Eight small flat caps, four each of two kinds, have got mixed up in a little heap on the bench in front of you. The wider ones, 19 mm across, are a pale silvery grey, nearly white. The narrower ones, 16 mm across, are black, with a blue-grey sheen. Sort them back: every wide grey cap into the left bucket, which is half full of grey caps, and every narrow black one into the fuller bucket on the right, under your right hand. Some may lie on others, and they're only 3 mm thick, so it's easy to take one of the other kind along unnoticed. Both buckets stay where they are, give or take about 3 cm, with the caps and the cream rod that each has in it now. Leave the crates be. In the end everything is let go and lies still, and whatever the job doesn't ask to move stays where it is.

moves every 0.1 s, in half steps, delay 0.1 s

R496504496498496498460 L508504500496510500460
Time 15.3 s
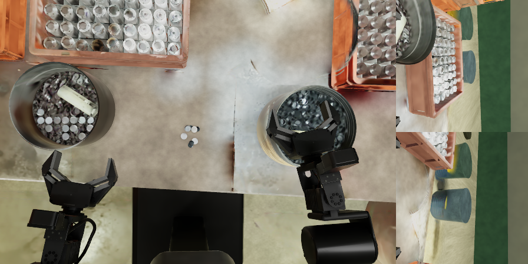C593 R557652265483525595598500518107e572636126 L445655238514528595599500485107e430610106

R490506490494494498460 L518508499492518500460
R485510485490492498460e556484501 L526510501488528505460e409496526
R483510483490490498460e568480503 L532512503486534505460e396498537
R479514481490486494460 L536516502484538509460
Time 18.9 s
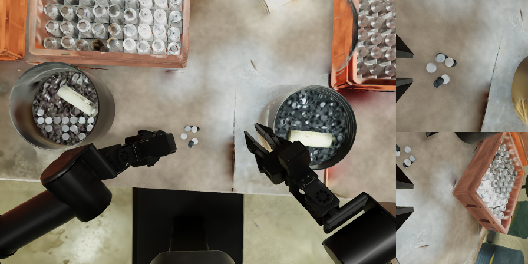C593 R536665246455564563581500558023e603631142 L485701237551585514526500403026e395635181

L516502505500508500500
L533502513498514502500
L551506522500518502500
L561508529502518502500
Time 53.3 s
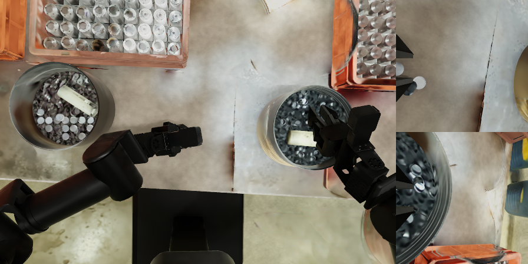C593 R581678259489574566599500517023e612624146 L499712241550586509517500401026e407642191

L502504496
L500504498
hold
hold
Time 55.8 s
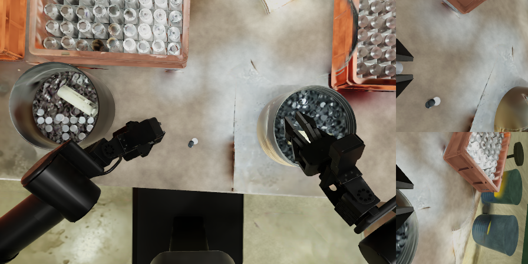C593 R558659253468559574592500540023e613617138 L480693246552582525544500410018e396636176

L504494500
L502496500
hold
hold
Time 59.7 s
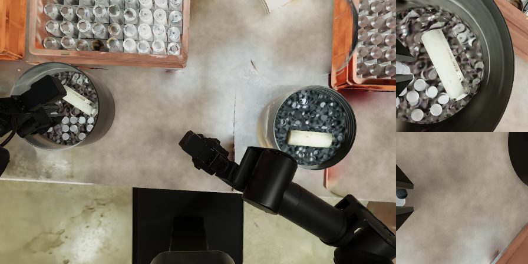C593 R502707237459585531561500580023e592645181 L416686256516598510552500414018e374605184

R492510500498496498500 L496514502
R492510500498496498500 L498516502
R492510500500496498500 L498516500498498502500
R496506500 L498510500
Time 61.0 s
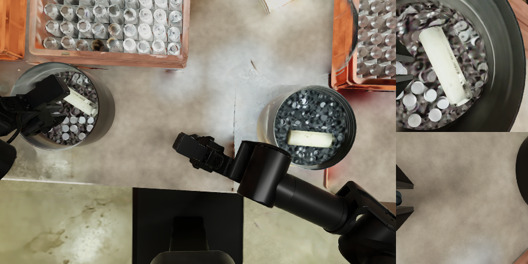C593 R499710236454586522544501590023e593642190 L415690257515598509552500415018e375608185

R506500504502464498500
R506500504502464498500
R506500504502464498500
R506500504502464498500
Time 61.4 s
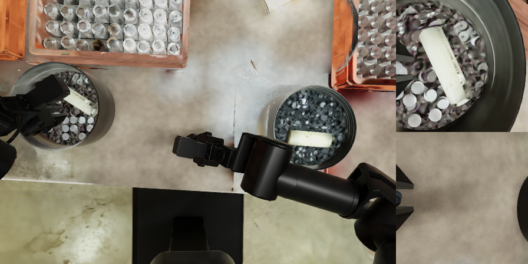C593 R499710235450586509519501598023e597636201 L415690257515598509552500415018e375608185

R506502504502464498500
R506502504502464498500
R504502504502466498500
R504502504502466498500
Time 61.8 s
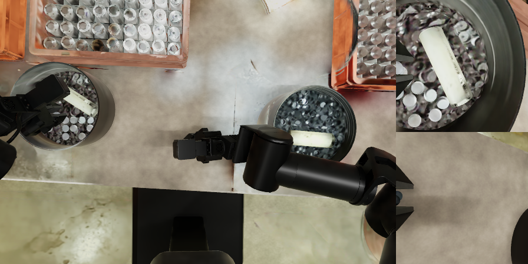C593 R499710234449586497496501600023e598631209 L415690257515598509552500415018e375608185

R504502502502464498500
R502500504502478500500
R502500506
hold
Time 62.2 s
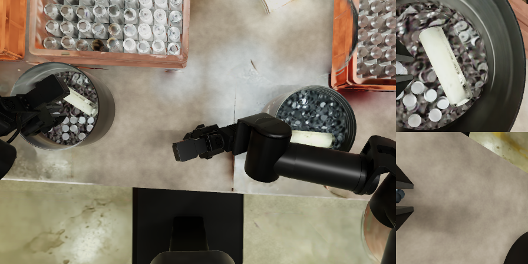C593 R499710235451586487474500597023e598626215 L415690257515598509552500415018e375608185

hold
hold
R502506500 L500500500500500500514
R502512500 L500500500500500500508
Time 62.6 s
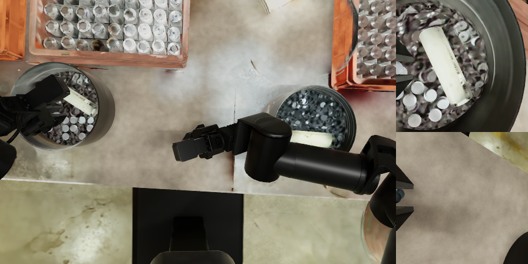C593 R499710235451586487474500597023e598626215 L415690257515598509552500415019e375608185

R502514500 L500500500500500500505
R500512496
R500510496
R498506496
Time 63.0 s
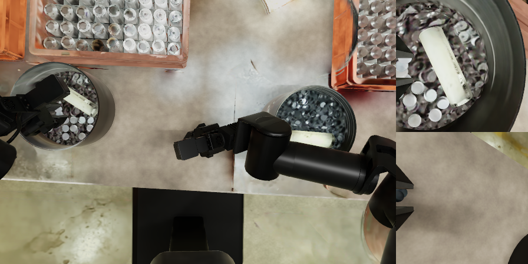C593 R500712236451587487474500597023e597627215 L415690257515598509552500415026e375608185

R498502496
R498500496
R498500496
R498502496
R498500496
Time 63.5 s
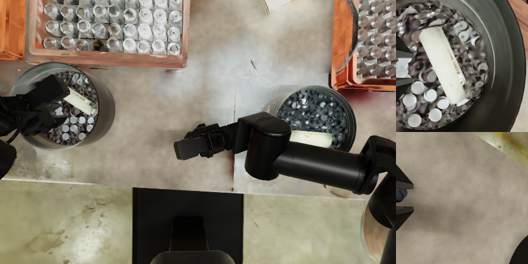C593 R500712235451587487474500597023e597627215 L415690257515598509552500415026e375608185

hold
hold
hold
hold
R500500500500502500487 L504488498502504498500
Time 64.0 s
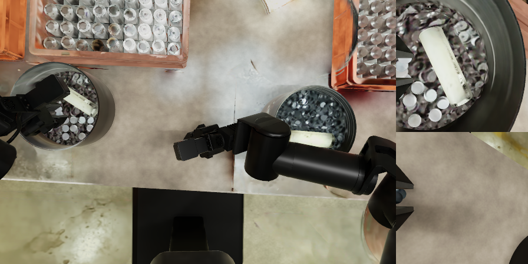C593 R500712235451586487474500597023e597627215 L415690257515598509552500415026e375608185

R500500500500502500487 L506478498504506496500
R500500500500500500491 L512468497504508494500
R500500502500500500495 L518464493504508494500
R500500502500500500495 L524464493504510492500
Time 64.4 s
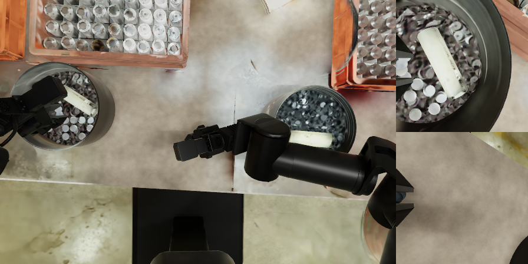C593 R500712235451586487475500597015e597627215 L417685257519598511549500413026e374604183

R500500502500500500495 L526466493506510494500
R500494502500500500505 L526468491504508494500
R500490502 L530468491504508494500
R512470503500506502500 L530470493504508494500
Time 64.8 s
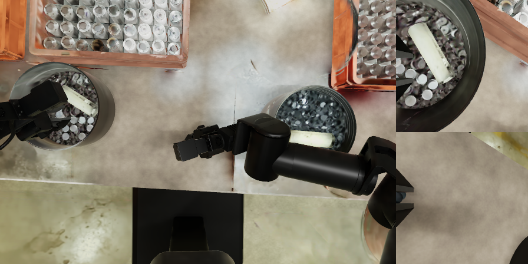C593 R500712235451586487475500597015e598627214 L423678255525596512544500410026e372600182

R528454507500512502500 L534470490504508494500
R557434511500524506500 L555452486504512490500
R575422511498532510500 L579434480505516486500
R583428512498532510500 L583432480507518486500
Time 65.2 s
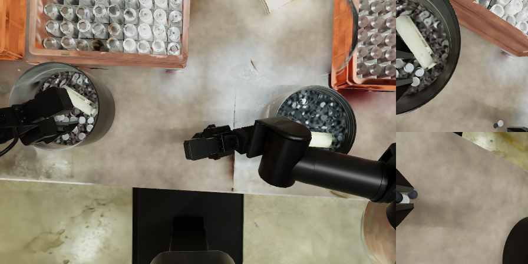C593 R507701236447585493486500599015e606622210 L432670253532594512538499407026e371597182

R577436511500530508500 L577438485507516488500
R544466504500518504500 L546464490504508492500
R516490501 L518486499
hold
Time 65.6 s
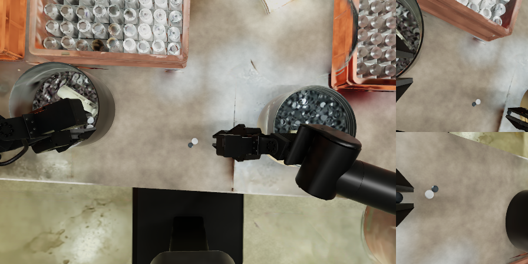C593 R518691238443582502503499600015e618614201 L444661250539591512530500405026e372598183

hold
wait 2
R510486500500508502500 L518506497504498494500
R518472501500518504500 L534512494505496486500
R534460506500528504500 L553524484503496482500
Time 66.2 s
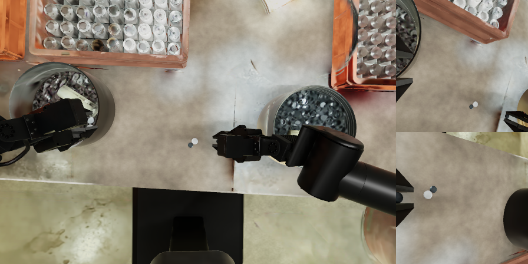C593 R519689238442581504507500600015e620613199 L446661251542590515531501405026e372600182

R538452506500534504500 L559532483503494482500
R544450508502536504500 L565534483503496484500
R544450506502534504500 L563536483501496488500
R548454508502534504500 L565538483502496490500
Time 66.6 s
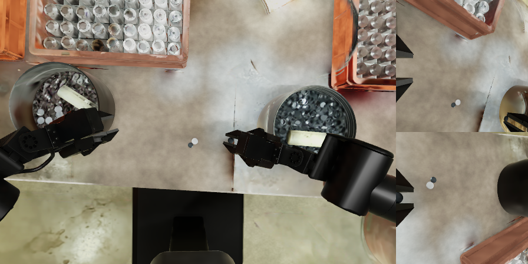C593 R526680240441579519531500595015e626605192 L456667248550584520535501406026e375610179

R548454510502536504500 L563536487502496492500
R553458512502536502500 L561538485500496494500
R555462514502534502500 L562538489500496496500
R557468515502534504500 L562540489500496498500
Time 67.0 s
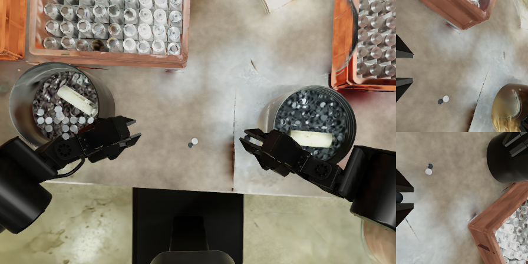C593 R535670242446576535554500584015e631593184 L468675246553582523539500408026e382621179

R559472517504534502500 L560540489500496498500
R561480521504536502500 L559540487500496498500
R559484523502536502500 L557542487498496500500
R561494523502534502500 L557544487498496502500
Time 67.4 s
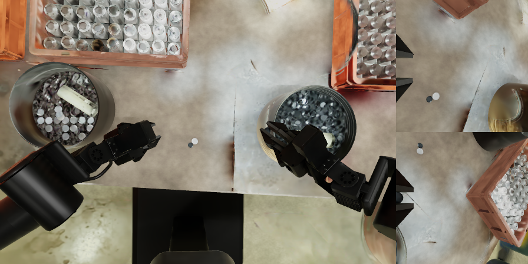C593 R545664247453573549571499570015e633581179 L478683244552581525542501409026e389630180

R561496527502534502500 L558542489
R563506525500536500500 L557544487498498502500
R561510525502536500500 L554546490496496502500
R559522521500536500500 L555544488496496502500
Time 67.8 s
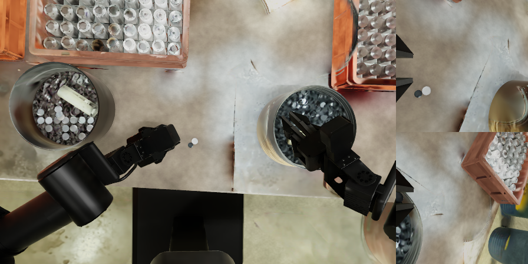C593 R558662254467571562588500547015e634575177 L489693242550583525545501411026e400639181

R557532517498536500500 L553544488496496504500
R530522509498520500500 L536526490
R522528503498514500500 L530522495
R526534505498516498500 L528528497500498504500
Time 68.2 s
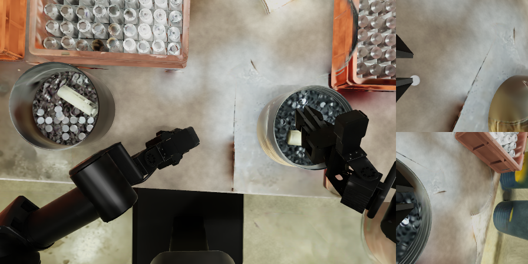C593 R567666258480571568596500529015e634577177 L498700240548584525547500412026e409645182

R526540501496518498500 L534530490
R512524499496510500500 L522514495
R506522498 L516512499500498502500
R508522500496502500500 L516514499
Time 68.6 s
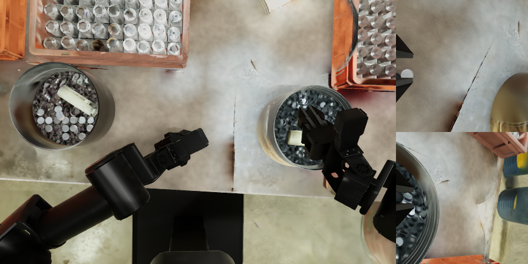C593 R570672258486572568598500520015e634581178 L502705239546585525548500412026e414647182

R508522500 L518514495e514504509
R506520498498504498500 L512512497498500502500e508502510
R504518498 L510510500
R502518498498502500500 L514508499
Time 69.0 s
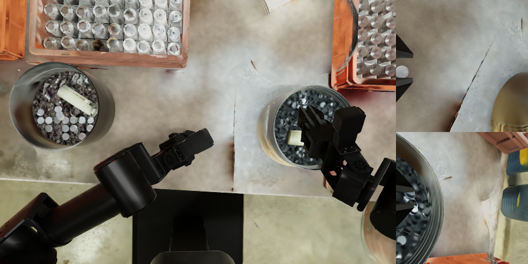C593 R572675259488573567598500518015e633584178 L505708238545586525549500413026e416648183

R506516500 L512510497
R504516498496502500500 L512508499500498500500
R504510498 L506504500
R502504500
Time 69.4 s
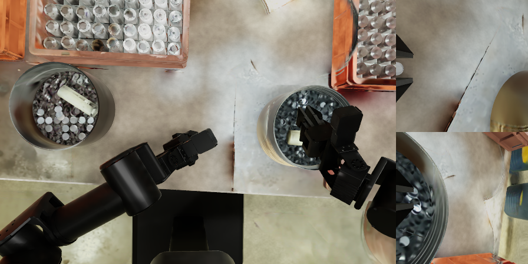C593 R572678258489574566599500517015e633585179 L507709238544586525549500413026e418649183

hold
hold
hold
R500500500502500500514 L498506500
R500500500502500500508 L498512500
